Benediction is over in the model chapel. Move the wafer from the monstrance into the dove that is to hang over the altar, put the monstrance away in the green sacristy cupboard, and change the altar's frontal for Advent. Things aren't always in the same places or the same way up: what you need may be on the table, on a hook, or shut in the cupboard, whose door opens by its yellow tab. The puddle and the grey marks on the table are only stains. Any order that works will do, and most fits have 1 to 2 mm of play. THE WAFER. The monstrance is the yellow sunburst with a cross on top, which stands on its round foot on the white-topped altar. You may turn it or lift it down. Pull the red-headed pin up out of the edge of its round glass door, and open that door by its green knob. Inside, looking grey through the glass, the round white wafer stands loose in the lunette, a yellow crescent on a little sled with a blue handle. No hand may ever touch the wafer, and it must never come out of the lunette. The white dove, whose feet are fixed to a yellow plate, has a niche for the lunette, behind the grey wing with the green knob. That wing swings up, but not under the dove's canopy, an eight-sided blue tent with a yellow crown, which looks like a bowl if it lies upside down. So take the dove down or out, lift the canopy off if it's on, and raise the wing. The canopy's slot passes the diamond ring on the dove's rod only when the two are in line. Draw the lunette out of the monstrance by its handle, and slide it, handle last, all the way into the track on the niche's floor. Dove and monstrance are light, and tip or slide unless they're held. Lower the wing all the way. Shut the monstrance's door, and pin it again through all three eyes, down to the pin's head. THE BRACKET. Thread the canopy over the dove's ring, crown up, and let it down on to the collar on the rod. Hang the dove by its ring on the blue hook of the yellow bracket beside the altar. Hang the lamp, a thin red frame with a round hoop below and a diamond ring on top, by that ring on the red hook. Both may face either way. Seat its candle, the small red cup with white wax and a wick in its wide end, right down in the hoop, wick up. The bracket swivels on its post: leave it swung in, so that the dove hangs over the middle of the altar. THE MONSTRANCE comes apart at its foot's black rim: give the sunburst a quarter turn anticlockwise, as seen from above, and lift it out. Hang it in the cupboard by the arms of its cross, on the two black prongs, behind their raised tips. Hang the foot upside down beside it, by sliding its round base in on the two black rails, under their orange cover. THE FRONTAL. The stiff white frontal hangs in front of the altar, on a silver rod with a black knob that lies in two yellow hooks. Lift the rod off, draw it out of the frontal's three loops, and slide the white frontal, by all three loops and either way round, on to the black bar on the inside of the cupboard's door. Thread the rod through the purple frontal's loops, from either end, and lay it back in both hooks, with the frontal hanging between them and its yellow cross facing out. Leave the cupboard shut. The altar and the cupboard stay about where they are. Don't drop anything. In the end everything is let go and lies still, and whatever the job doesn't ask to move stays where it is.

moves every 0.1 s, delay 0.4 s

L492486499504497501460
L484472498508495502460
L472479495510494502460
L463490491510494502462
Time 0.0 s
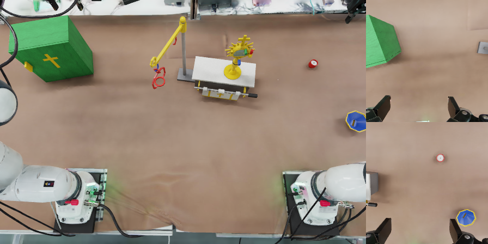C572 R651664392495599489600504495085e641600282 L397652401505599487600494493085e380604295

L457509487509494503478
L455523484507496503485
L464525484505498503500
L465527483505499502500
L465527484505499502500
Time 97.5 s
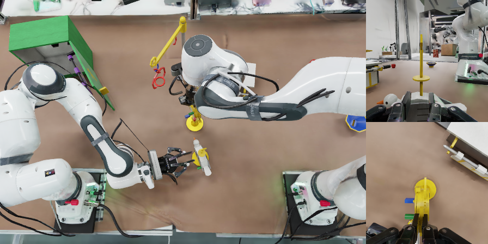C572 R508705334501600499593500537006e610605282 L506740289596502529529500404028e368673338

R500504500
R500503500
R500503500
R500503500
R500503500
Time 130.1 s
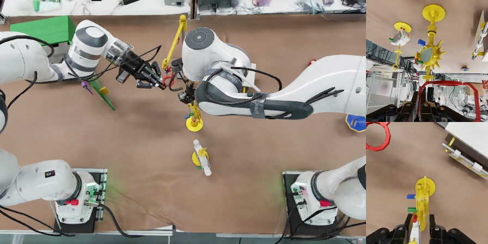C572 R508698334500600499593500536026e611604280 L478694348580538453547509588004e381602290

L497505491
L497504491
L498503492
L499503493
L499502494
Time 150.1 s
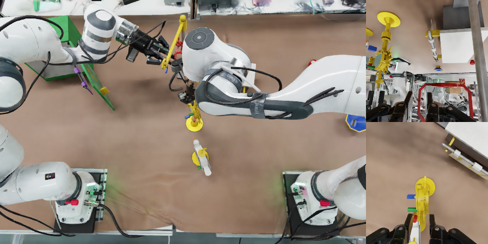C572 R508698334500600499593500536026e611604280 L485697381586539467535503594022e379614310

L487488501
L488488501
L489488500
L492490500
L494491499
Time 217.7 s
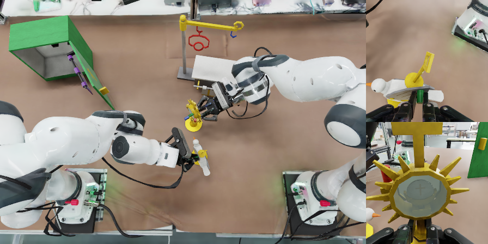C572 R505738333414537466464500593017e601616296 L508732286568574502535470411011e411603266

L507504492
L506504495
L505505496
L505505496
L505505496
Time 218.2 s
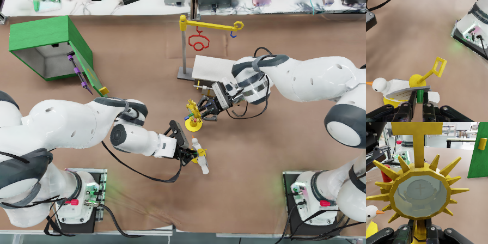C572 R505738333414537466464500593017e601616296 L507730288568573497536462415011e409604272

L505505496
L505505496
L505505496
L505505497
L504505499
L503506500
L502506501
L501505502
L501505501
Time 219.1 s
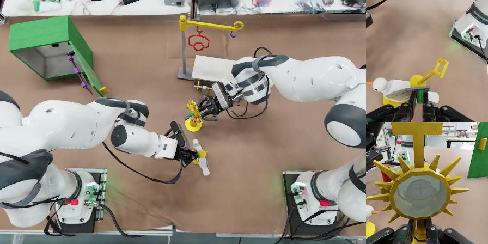C572 R505738333414537466464500593017e601616296 L508730287569573496535462415011e410604272

L501505501
L501505501
L501505501
L501505501
L501505501
L500504501
L500503501
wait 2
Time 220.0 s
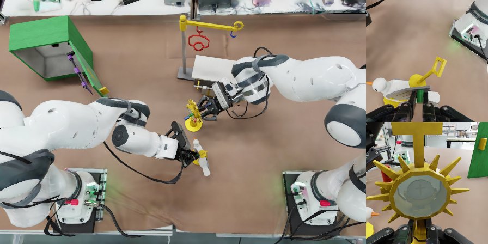C572 R505738333414537466464500593017e601616296 L509731287568573495535462415011e410604272

hold
hold
Le499500500
L500500500e500500500
Le500500500
Le500500500
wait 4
L500500500500500500514
L499500500500500500505
L499500500500500500505
hold
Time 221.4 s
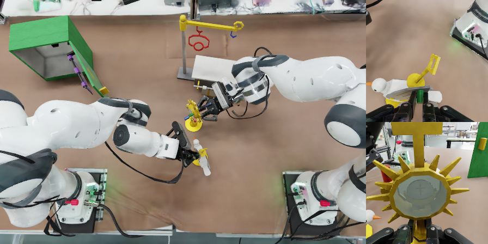C572 R505738333414537466464500593017e601616296 L509732287568573495535462415011e411604273

hold
hold
hold
hold
hold
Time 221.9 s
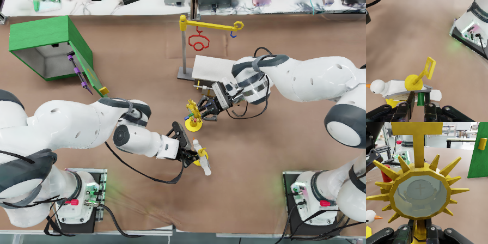C572 R505738333414537466464500593017e601616296 L509732287568573495535462415016e411604273

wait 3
L496499504
L493499507
L491498510
L490497511
L491495512499500501500
L492493512
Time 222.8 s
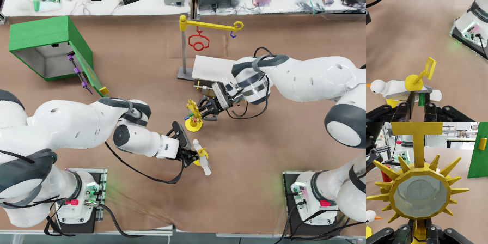C572 R505738333414537466464500593017e601616296 L509732287568573495535462415016e411604273

L495492514
L496492515
L496493515
L495494514500499501500
L496495514
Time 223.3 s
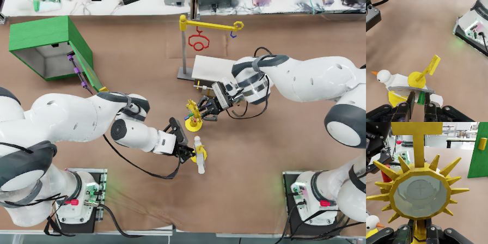C572 R505738333414537466464500593017e601616296 L505732291567574494535461415016e410604275

L496496514
L497498513
L497499512
L496501511
L497501511
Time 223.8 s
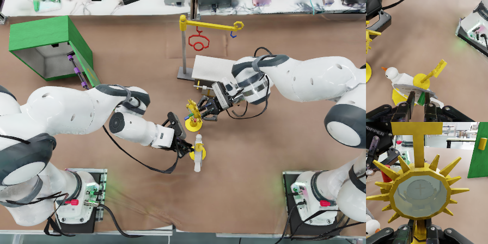C572 R505738333414537466464500593017e601616296 L504731296566575494536461415016e408604277

L498501509
L500501505
L502501501
L503501498
L503501497
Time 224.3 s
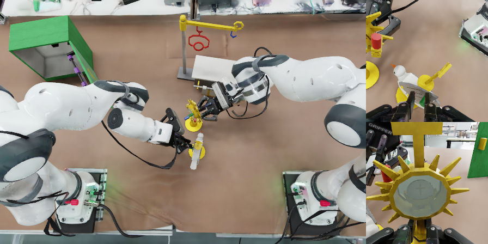C572 R505738333414537466464500593017e601616296 L502731300566575495537462415016e408604279

L503501497
L503501497
L502501497
L502501497
L502500496
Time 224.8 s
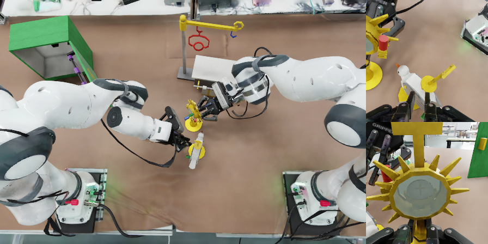C572 R505738333414537466464500593017e601616296 L501731301566575495537462415016e407604279

L501500496
L501499496
L501499496
L501499496
L501499496
L501499496
L501499496
L501499497
L501499497
L501499497
L501499497
L501499497
L501499497
L501499497
L501499497
L501499497
L501499497
L501499497
L501499497
L501499498
L501499498
L501499498
L501499498
L498496498
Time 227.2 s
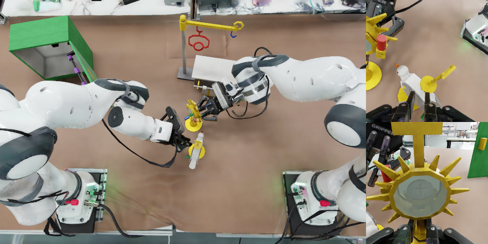C572 R505738333414537466464500593017e601616296 L502731301566575495537462415016e408605279

L495493499
L490487499500500501514
L486482502500500500514
L479473505501499500514e473486486
L474466509e465483483
L468462514501496499500
L466459519501495499500
L464459521501494499500
L463460520501494499500
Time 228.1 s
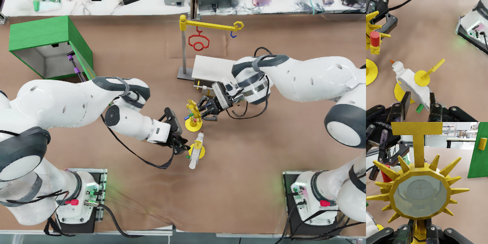C572 R505738333414537466464500593017e601616296 L499728297565576491534461414030e404603278

L465460520502494498500
L465460521502494498500
L474471520501494498500
L483481518501494498500e471497498
L490491516500495498500e482499503
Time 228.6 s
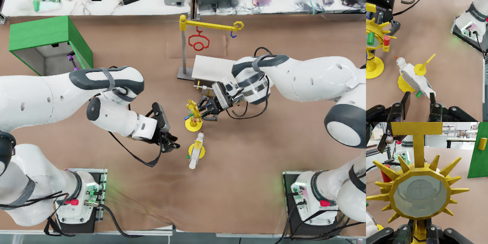C572 R505738333414537466464500593017e601616296 L488715297564576490533461414030e391598273

L493498513499496499500
L494501511499496500500
L495501510499496500500
L495501511499496500500
L495500512499496500500
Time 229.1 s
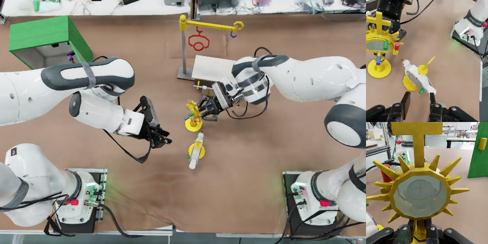C572 R505738333414537466464500593017e602616296 L482706300565575493534463414030e380596269

L495500513499496500500
L495500513499496500500
L496499513500496500500
L496500512500496500500
L496499512499496499500
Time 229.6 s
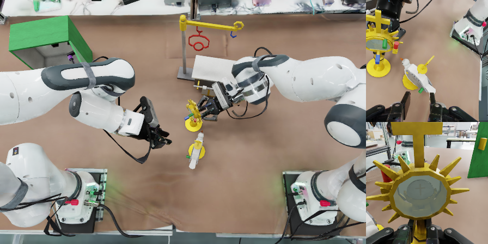C572 R505738333414537466464500593017e602616296 L482706299565575493534462414030e380596270

L496499512499496499500
L496499512499496499500
L497498512499496499500e496500502
L502497512500496498500e497500503
L508494513501497497500e498500504
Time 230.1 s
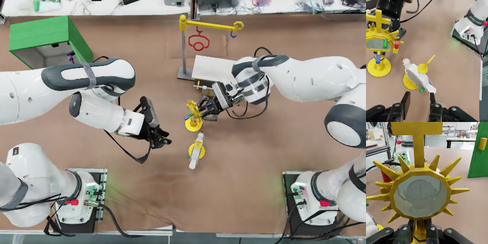C572 R505738333414537466464500593017e602616296 L482706299565576493534463414030e380596270

L517491514502497495500e499501504
L526487515504497493500e501501505
L532485516505498491500e503501506
L536484517506498491500e505501506
L538484520507498491500e507502507
L541484522509498491500e510502507
L543484524510498492500e513502507
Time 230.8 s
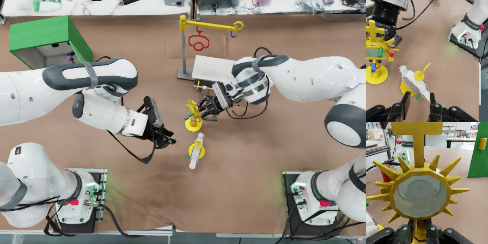C572 R505738333414537466464500593017e602615296 L488704299568573494532464412030e380596270

L543486526511498493500e516502506
L542488528511497495500e518503504
L541489530512497496500e520503502
L540490532513496497500e521503500
L538492533514496498500e522503498
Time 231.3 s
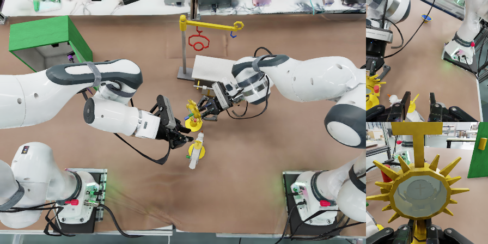C572 R505738333414537466464500593017e602615296 L504695300577564500525469408030e382596271

L533494534514496500500e521502496
L528497533514496502500e521502494
L526497534514496503500e520502492
L523497534514495503500e519502490
L520498533513495504500e517502487
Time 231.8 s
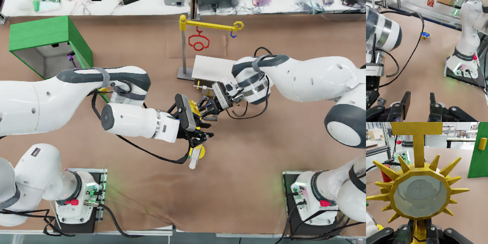C572 R505738333414537466464500593017e602615296 L522688302581558508523481404030e387597272

L515500530513496505500e515501486
L510504528512496506500e513501486
L507504528510496506500e512501486
L504505526509497507500e511501486
L502506524508497507500e510501486
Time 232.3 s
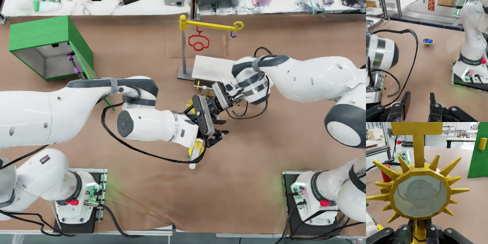C572 R505738333414537466464500593017e602615296 L534684304581557516522496403030e392597270

L501505524507497506500e509501486
L499505524507496506500e508501486
L497506523506496506500e508501485
L496506525505496505500e507501485
L494505526505496504500e505500486
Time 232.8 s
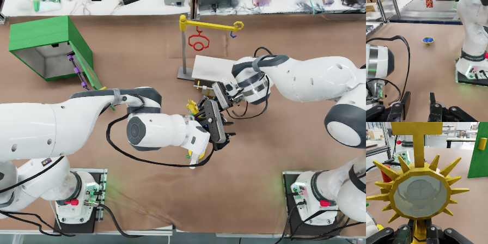C572 R505738333414537466464500593017e602615296 L539684302578559519519506402030e395598266

L492504527504496504500e504500488
L490505529504495504500e503500490
L488506531503494503500
L488505533503494503500
L487505534502493503500
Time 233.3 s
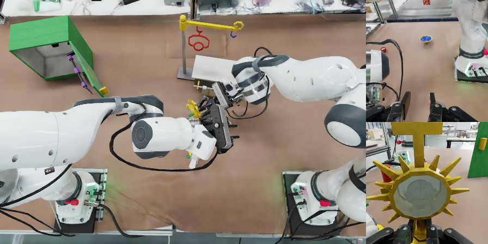C572 R505738333414537466464500593017e602615296 L541684300577561519516510402030e397598264

L488505533502494503500
L488506532502494503500
L488506531502494503500
L487506531502494503500
L487506531502494503500
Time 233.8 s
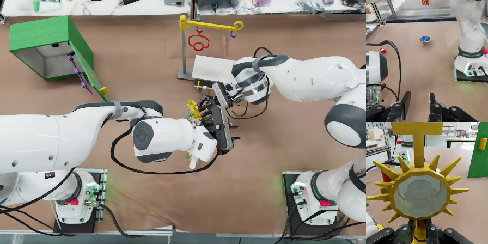C572 R505738333414537466464500593017e602615296 L542683299577561519516511402030e397598263

L487507531502494503500
L487506531502494503500
L487506532502494503500
L487506532502494503500
L487506532502494503500
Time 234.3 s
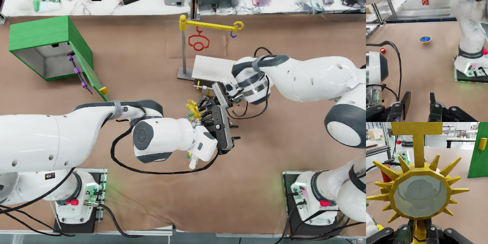C572 R505738333414537466464500593017e602615296 L542683299577561519516511402030e397598263

L487506531502494503500
L500500500500500500500
hold
L499501504
L494503517
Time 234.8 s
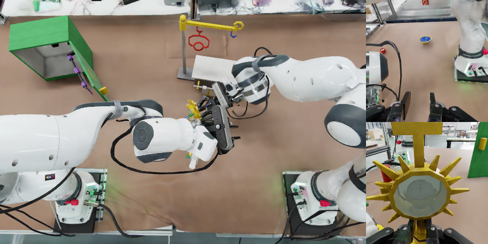C572 R505738333414537466464500593017e602615296 L542683299577561519516511402030e397598263

L491505526500495501500
L490506529500495501500
L490506529500495501500
L492505523500496501500e499500502
L497502510500498500500e500500501
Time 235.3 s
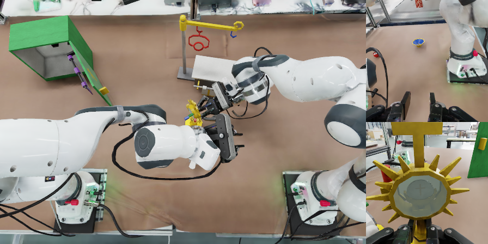C572 R505738333414537466464500593017e602615296 L545682292578560516511511401030e397598262

L499501503500499500500e500500501
L498502506e500500501
L495503515
L492505526500496501500
L491505532500495501500
L491505533500495501500
L491505532500495501500
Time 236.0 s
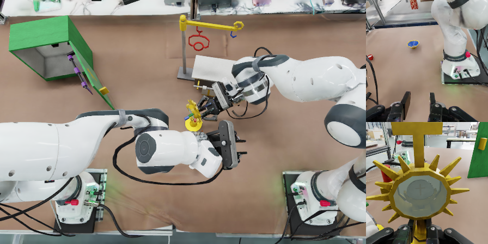C572 R505738333414537466464500593017e602615296 L546681286579560513508511401030e397598262

L491506531500495501500
L491506530500495501500
L491506529500495501500
L491506529500495501500
L491506529500495501500
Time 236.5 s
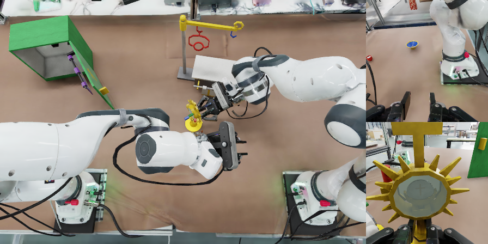C572 R505738333414537466464500593017e602615296 L547681286579559513507512401030e397598262

L491506529500495501500
L491506529500495501500
L492506526500495501500
L493506518500497501500
L495506508
L497506501
L497506499
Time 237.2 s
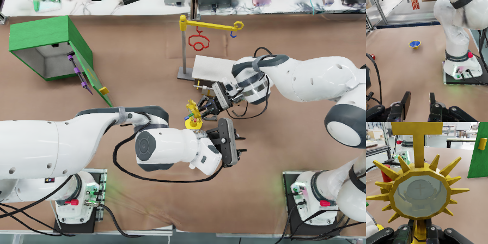C572 R505738333414537466464500593017e602615296 L546681288579559514509512401030e397598262

L497506499
L497506499
L497506499
L497506499
L497506499
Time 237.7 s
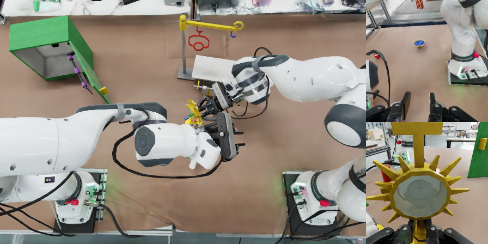C572 R505738333414537466464500593017e602615296 L545681293579559516512512401030e397598263

L497506499
L497506499
L497506500
L497506500e500500499
L497508502500500504500e500500500
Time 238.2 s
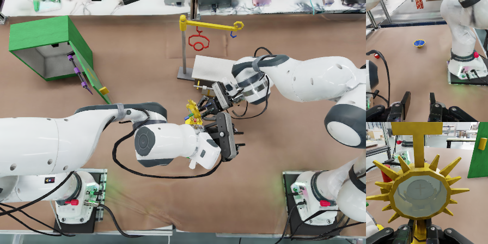C572 R505738333414537466464500593017e602615296 L545681293579559516512512401030e397598263

L496512505501500507500e500500500
L495516508502501512500e500500500
L494516512503502515500e501500501
L494515514504503518500e501500501
L491515514503504520500e501500501
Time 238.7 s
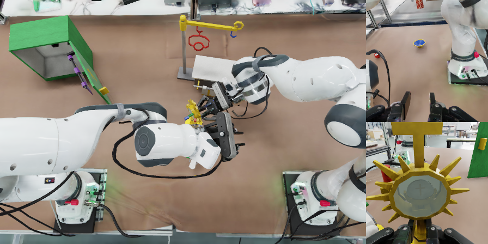C572 R505738333414537466464500593017e602615296 L545681293578560516512512401030e397598263

L487515513503506523500e501501501
L483515510502507524500e502501501
L478513507500508526500e502501501
L474511504498509526500e502501502
L470508500496510526500e503501502
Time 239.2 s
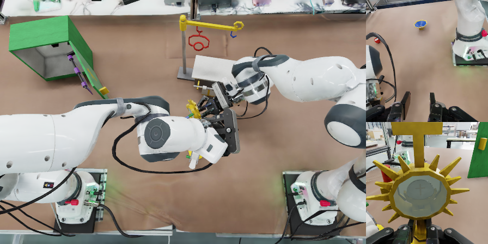C572 R505738333414537466464500593017e602615296 L541688299565574518508517402030e397598263

L467505496494511526500e503501502
L465503493493511525500e504501502
L464499489492512524500e504501501
L465497486491512522500e504501501
L467495484490511520500e505501501
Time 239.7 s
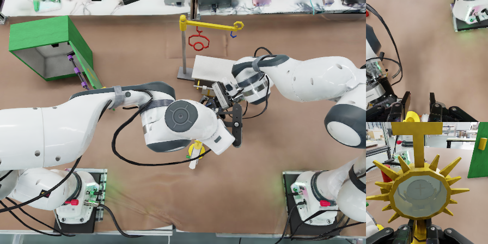C572 R505738333414537466464500593017e602615296 L531692304539591516495520402030e397598263

L470494483490511517500e505502501
L474494482490510514500e505502501
L480496483491509511500e505502501
L487498484492507508500e505502501
L493500486493505505500e505501501
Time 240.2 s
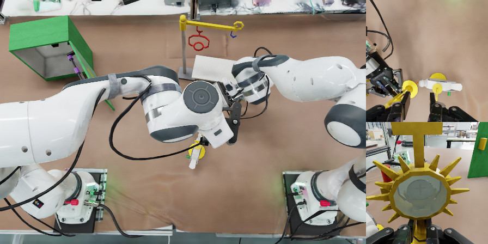C572 R505738333414537466464500593017e602615296 L517691304512599509481511403030e397598263

L497502487494504503500
L499503487494504502500
L500504487494504502500
L500504488494504502500
L500503488494504502500
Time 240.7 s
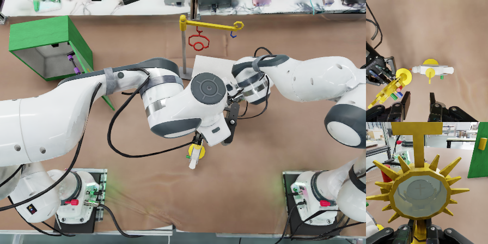C572 R505738333414537466464500593017e602615296 L511688303502600505475505403030e398598263

L500503488494504502500
L500503488494503502500
L500504488494503502500
L501504489494503502500
L501504489495503502500
L501504489495503501500
L501504488495503501500
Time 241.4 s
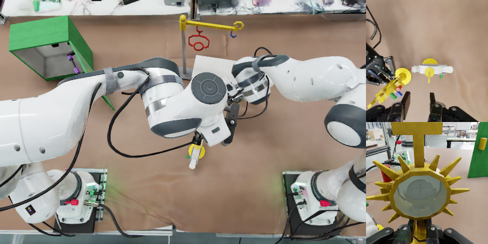C572 R505738333414537466464500593017e602615296 L510688302501600505474505403030e398598264

L501504489495503501500
L501517489495503501500
L500529489495503501500
L500541489495503501500
L500548489495503501500
L500540490495503501500
L500536490496503501500
L500530491497503500500
L500528492497503500500
L499522492497502500500
L498521492498502500500
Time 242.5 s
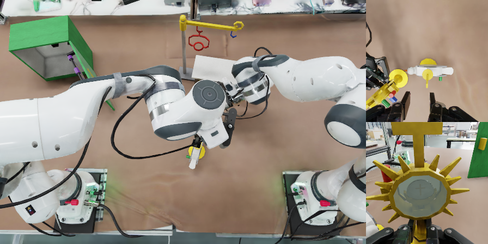C572 R505738333414537466464500593017e602615296 L510699302500600503474502403030e400599265

L498519493498502500500
L498519492498502500500
L498520492498502501500
L498520493498502501500
L499520493498502501500
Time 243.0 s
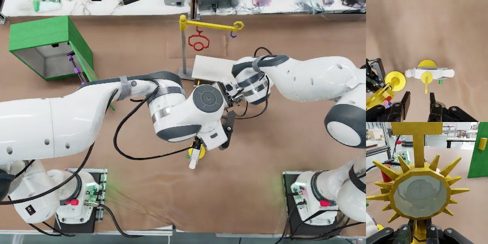C572 R505738333414537466464500593017e602615296 L511705302500600502474502404030e402600267

L499519494
L499516494
L499513494
L498510494
L498509494
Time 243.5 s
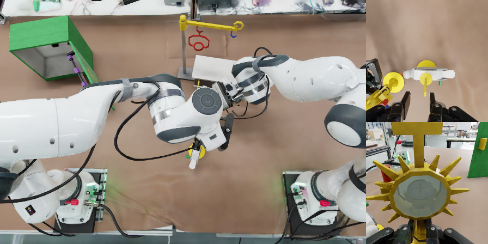C572 R505738333414537466464500593017e602615296 L511708301500600501474501404030e403600267

L498508494
L499507495
L499507496
L499506496
L499506497
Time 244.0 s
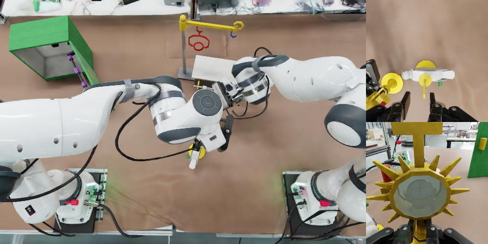C572 R505738333414537466464500593017e602615296 L511710301500600501473501404030e403600268

L499506496
L499506496
L499506496
L499506496
L499506496
L499506497
L499505498
L499502499
L500500499
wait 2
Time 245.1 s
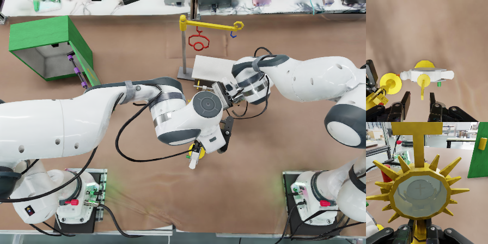C572 R505738333414537466464500593017e602615296 L510711300500600501473500404030e404600268

hold
hold
hold
hold
hold
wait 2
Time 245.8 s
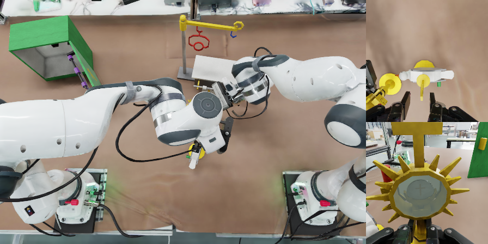C572 R505738333414537466464500593017e602615296 L510712300500600500472500404030e404601268

L500504499
L500509499
L500514499
L499517499
L499518499
L499514499
L499512500
